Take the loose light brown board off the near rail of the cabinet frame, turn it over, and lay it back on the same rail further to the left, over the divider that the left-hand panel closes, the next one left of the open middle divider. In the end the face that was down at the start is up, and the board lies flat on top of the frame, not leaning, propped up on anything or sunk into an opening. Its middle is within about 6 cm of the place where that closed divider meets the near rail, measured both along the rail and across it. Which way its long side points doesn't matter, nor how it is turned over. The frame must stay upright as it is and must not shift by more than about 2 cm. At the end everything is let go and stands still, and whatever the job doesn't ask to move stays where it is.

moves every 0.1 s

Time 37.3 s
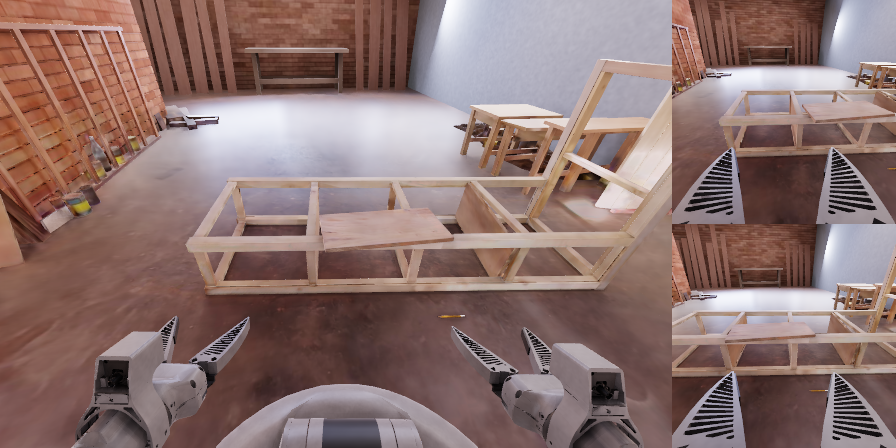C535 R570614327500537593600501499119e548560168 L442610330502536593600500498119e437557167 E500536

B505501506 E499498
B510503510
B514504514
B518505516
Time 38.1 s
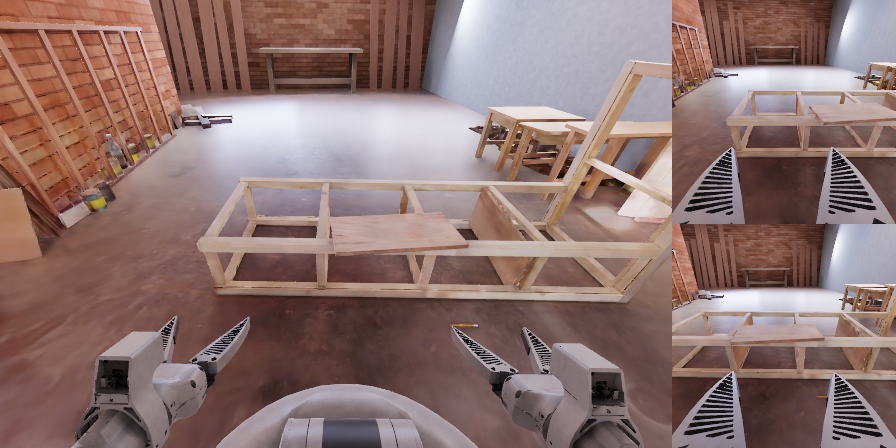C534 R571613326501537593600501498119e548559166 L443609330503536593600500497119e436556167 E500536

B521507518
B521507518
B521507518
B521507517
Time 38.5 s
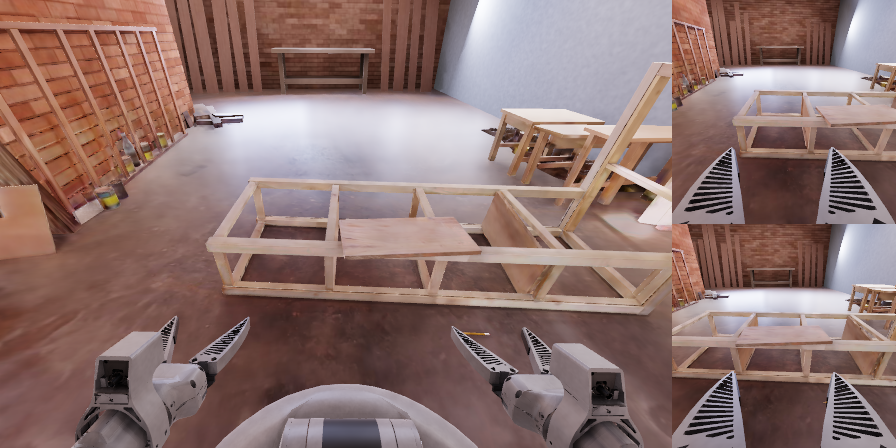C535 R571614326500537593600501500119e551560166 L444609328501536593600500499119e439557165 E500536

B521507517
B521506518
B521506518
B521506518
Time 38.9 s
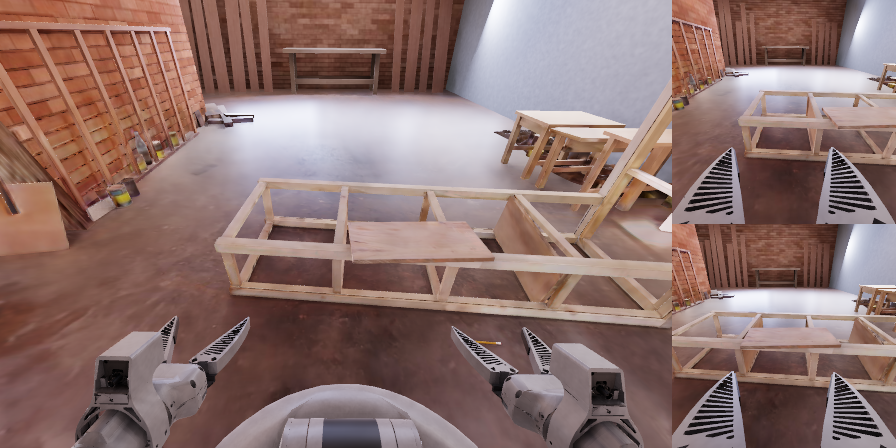C535 R572610327499537593600501501119e553556167 L444605327500536593600500500119e441553164 E500536

B522507518
B522507518
B522507518
B522507518
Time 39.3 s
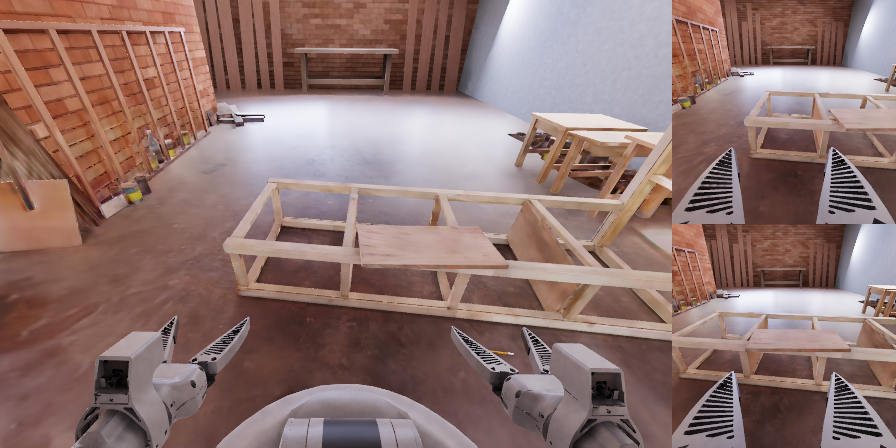C535 R569614324500537593600501499119e548560164 L441610326502536593600500498119e437557163 E500536

B521507518
B521507518
B521507518
B521506517
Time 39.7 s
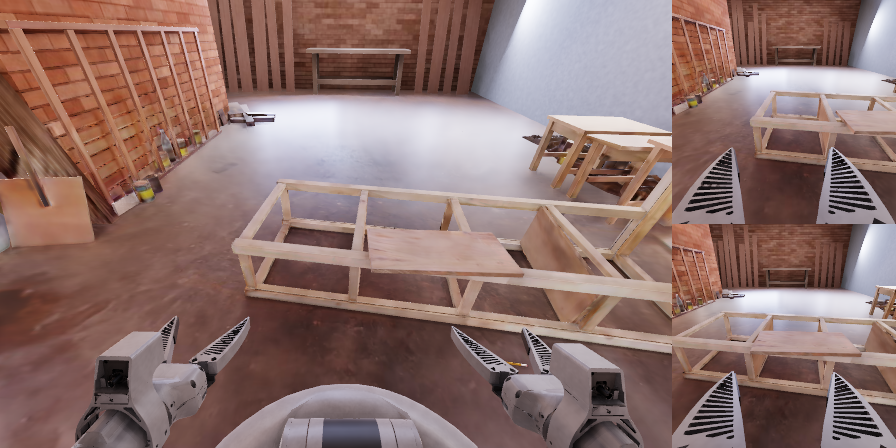C535 R570613327499537593600501500119e550559167 L442608329501536593600500499119e438556165 E500536

B521506517
B521506517
B521506518
B521507518
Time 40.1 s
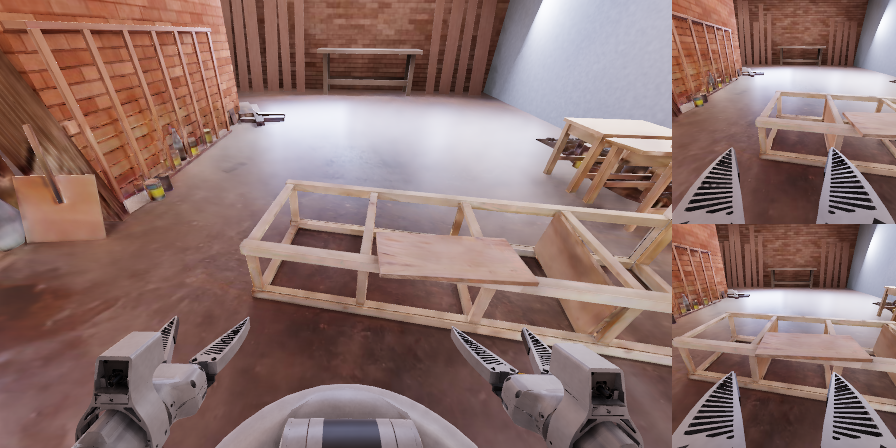C535 R572614327499537593600501501119e553560167 L444609328500536593600500500119e441556165 E500536

B522507518
B522507518
B522507518
B522506518
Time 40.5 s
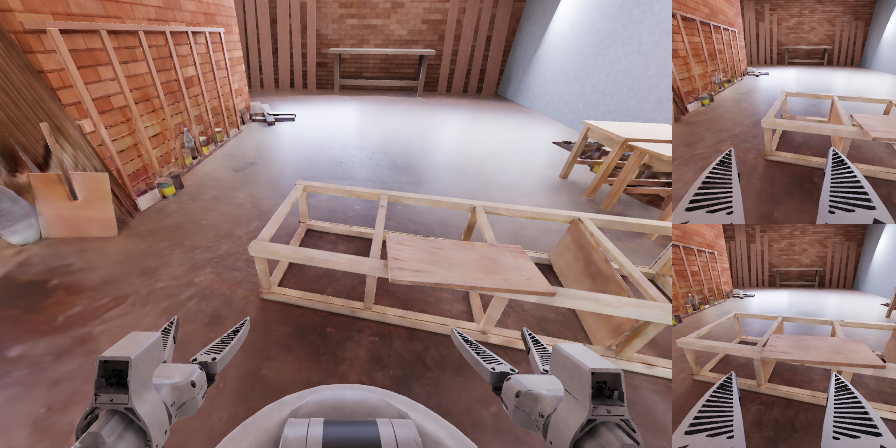C535 R570614325499537593600501501119e551560165 L442609325500536593600500500119e439557162 E500536

B521506518
B521506518
B521506518
B517505513
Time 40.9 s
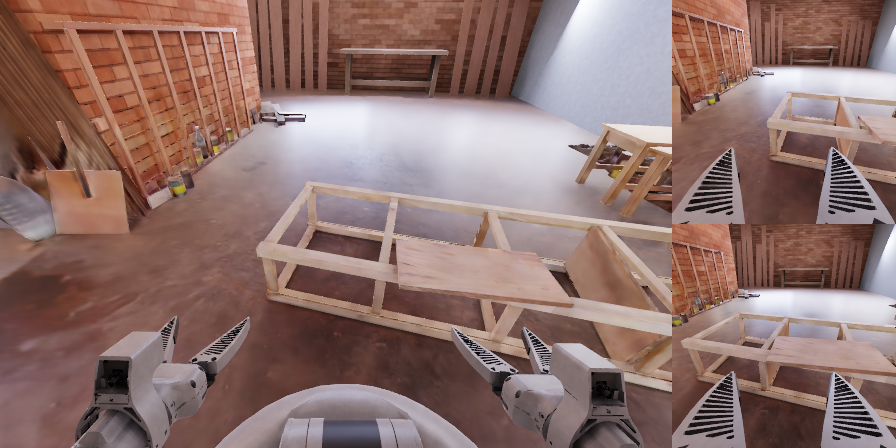C534 R572612326500537593600501499119e551558166 L445608329502536593600500498119e439555165 E500536

B512504508
B508503504
B505502502
hold
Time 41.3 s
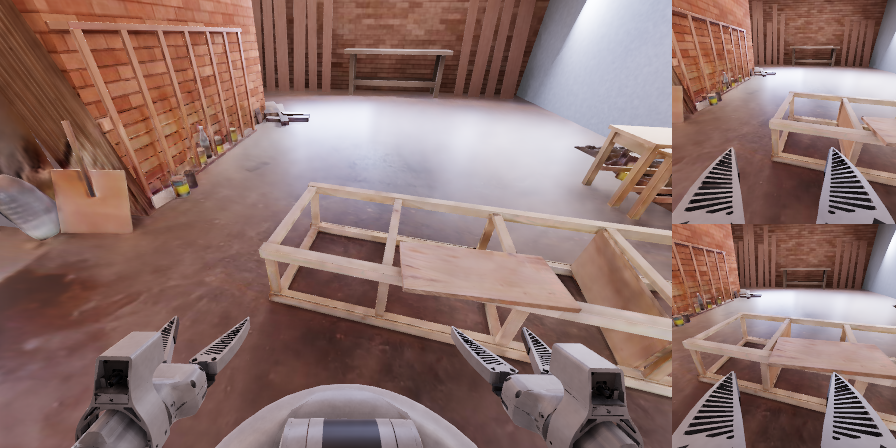C536 R572616323501537593600501499119e550562163 L445611326502536593600500498119e439559163 E497536

hold
hold
E386507
E386507
E430504
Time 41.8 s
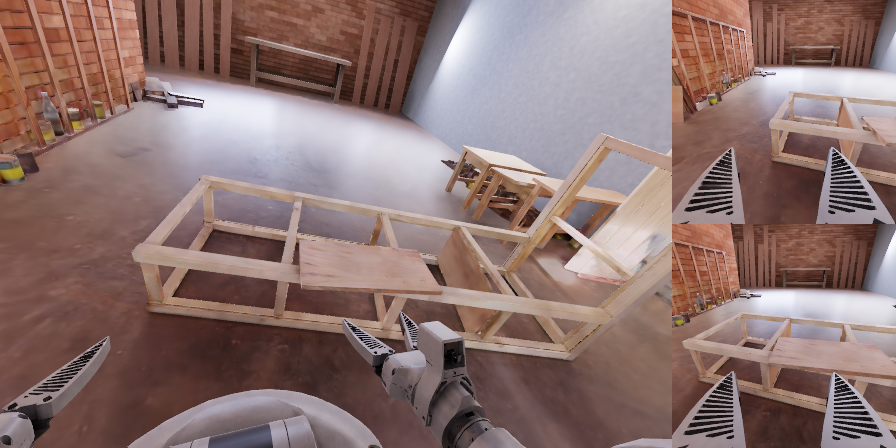C533 R546608337474537589596501528119e571554177 L423604302475536590596500527119e465551145 E479536

E485503
hold
hold
R501506514500502506486
R503512528499504512486
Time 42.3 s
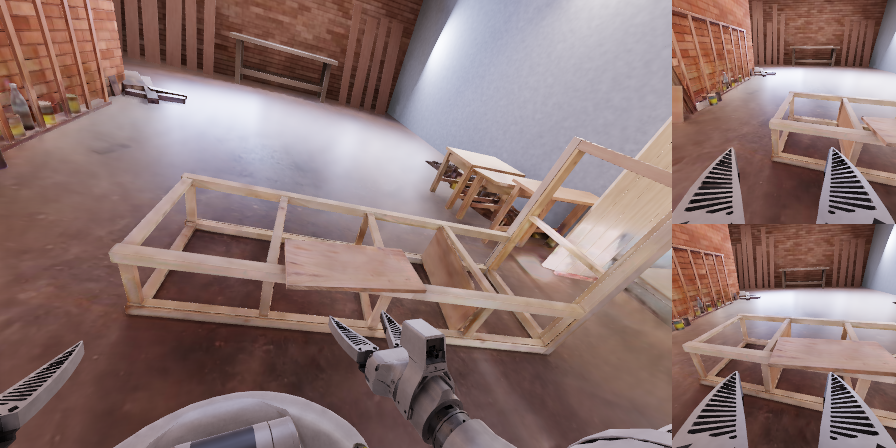C532 R541609339469537588595504531111e573557181 L420603299471536589595500531119e468551143 E477536

R506516543499506519479
R507519553499507524486
R509520555499507525479e486556549
R509519554500507525486e491547548
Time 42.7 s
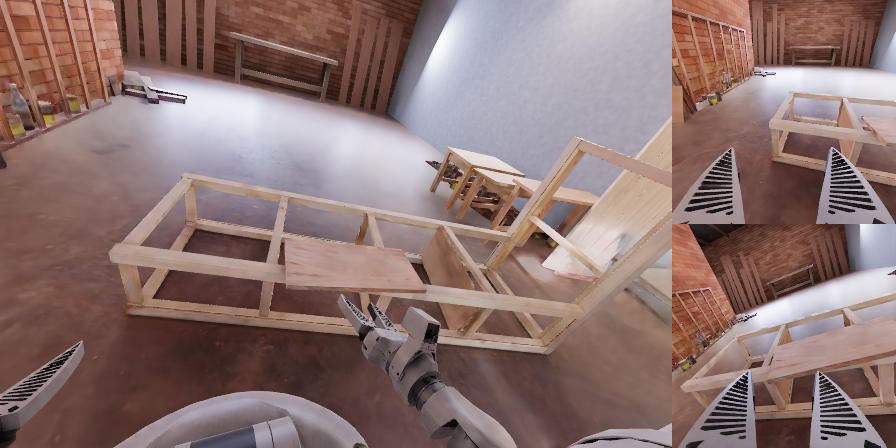C532 R545620360467529590590539521077e565581199 L420603299471536589595500531119e468551143 E477536

R511521550499508524479
R512521548499508524486
R513522545499507525494
R514524543499507525500e493523545
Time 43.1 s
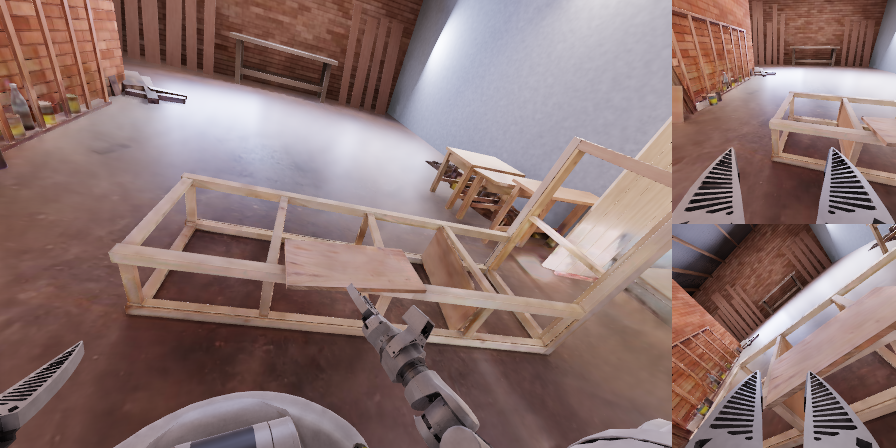C532 R549629376468520592575565512058e559593216 L420603299471536589595500531119e468551143 E477536

R515525540499508525500e497519542
R519526538499508524500
R520528535499508524500
R519528533499508525500
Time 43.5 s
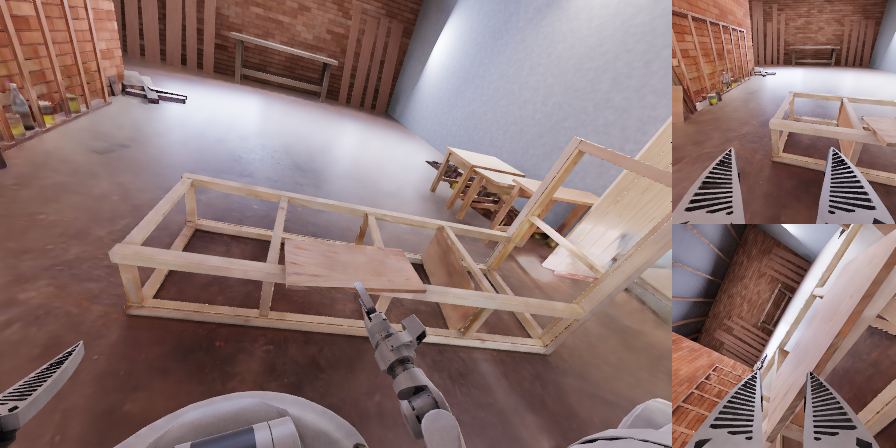C532 R555642390472512595548587503058e557600233 L420603299471536589595500531119e468551143 E477536

R519532529499508525500
R519534526498507525500e500506547
R517530522498506522500e504504543
R517527518499506518500
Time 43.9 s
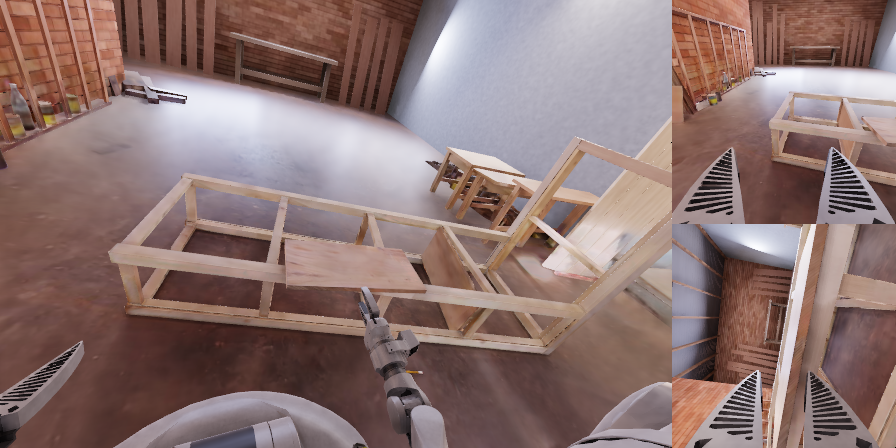C532 R563657400480506598513599497058e556602252 L420603299471536589595500531119e468551143 E477536

R513520513500504514500
R510514509500503510500
R507505506500502505500
R504500504
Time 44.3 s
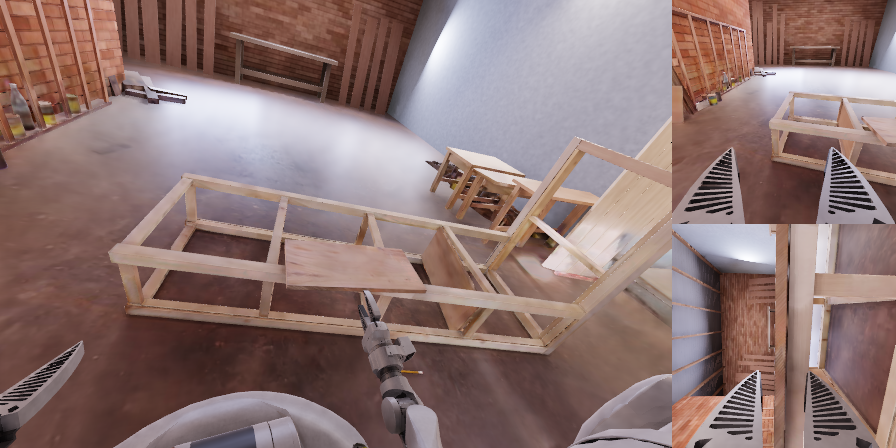C532 R565663402482504598501600496058e557602261 L420603299471536589595500531119e468551143 E477536

R503497502
R503497501
R503498501
R503499500
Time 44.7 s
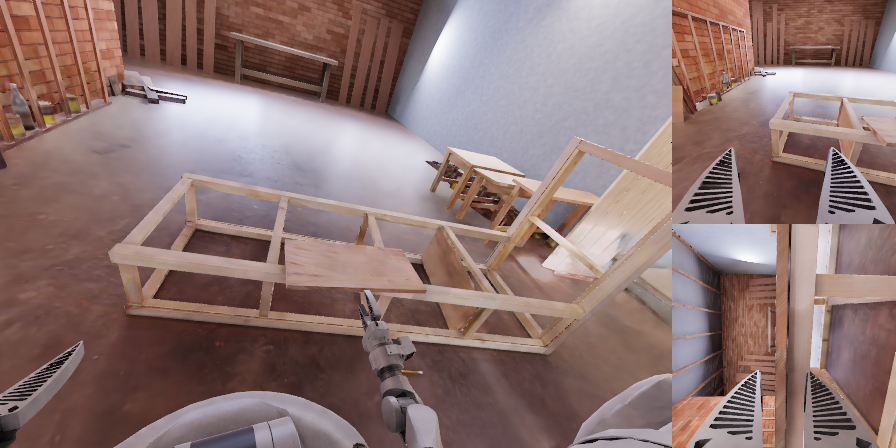C532 R566663403482504598501600496058e557602261 L420603299471536589595500531119e468551143 E477536

R502499500
R502498500
hold
hold
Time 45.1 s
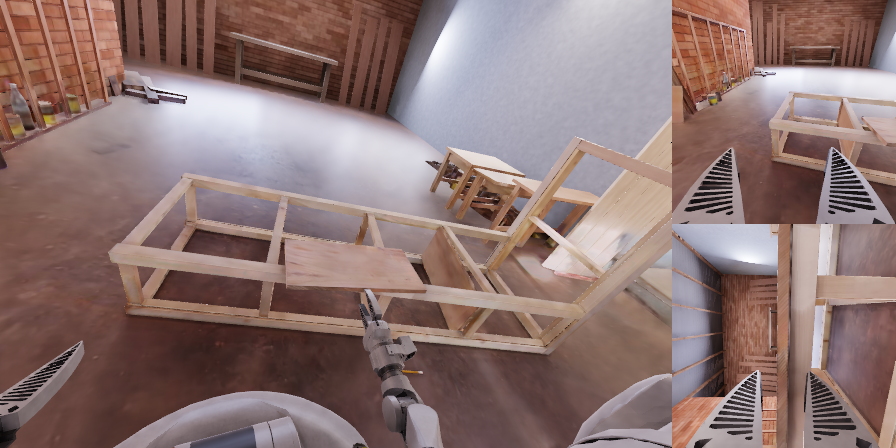C532 R566662403483504598500600496058e557602262 L420603299471536589595500531119e468551143 E477536

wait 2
R498501509
R496502519
R495499528
R493499532
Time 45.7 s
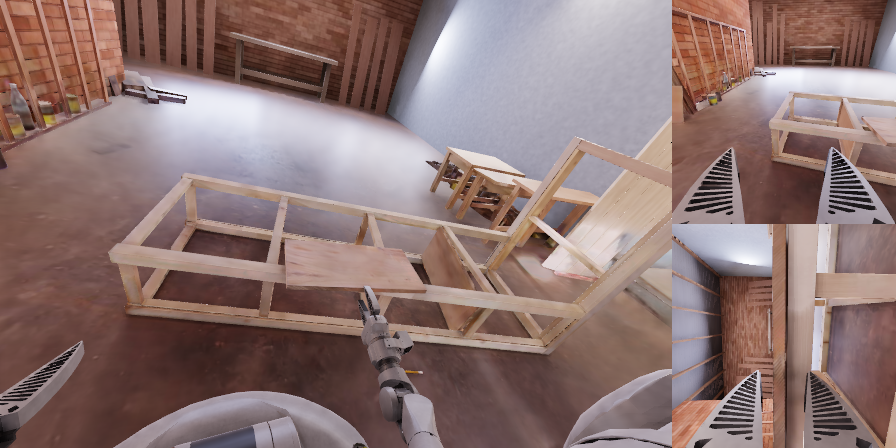C532 R566663408484504599499600496058e557601268 L420603299471536589595500531119e468551143 E477536

R491498528
R491497524
R493498517
R494498512
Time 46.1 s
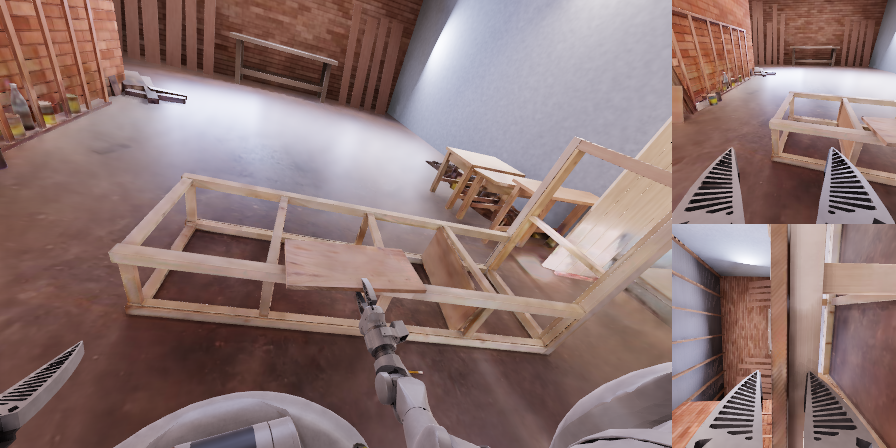C532 R565663417484504599499600496058e558599278 L420603299471536589595500531119e468551143 E477536

R495498506500499499460
R495499503500499499460
R495500501500499499461
R495502501499499499479
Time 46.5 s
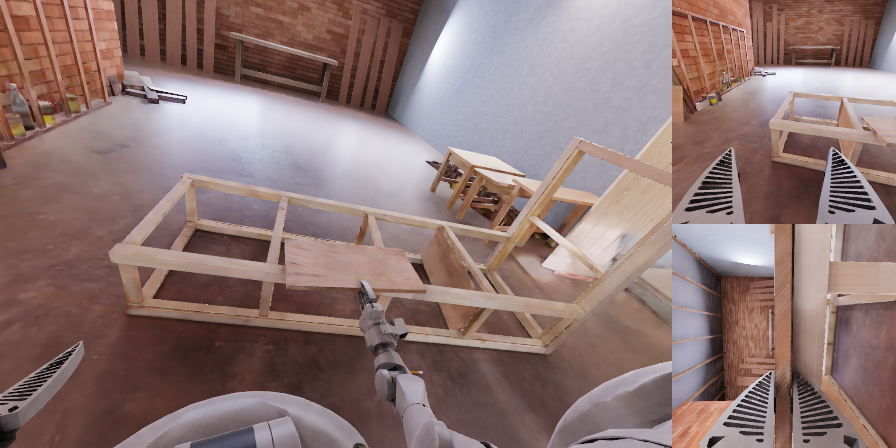C532 R565662418484503599499600496021e558598280 L420603299471536589595500531119e468551143 E477536

R495502501499499499479
R495502500500499499479
R495492499500499498490
R496482500500499497490
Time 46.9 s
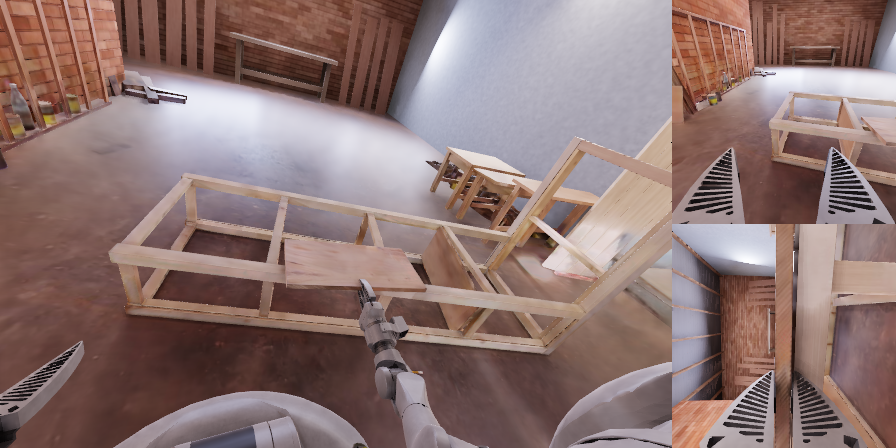C532 R564661419484505599502600496022e557599276 L420603299471536589595500531119e468551143 E477536

R497463498502499493490
R499450497503499488490
R501441495505499485490
R502440494506498483490
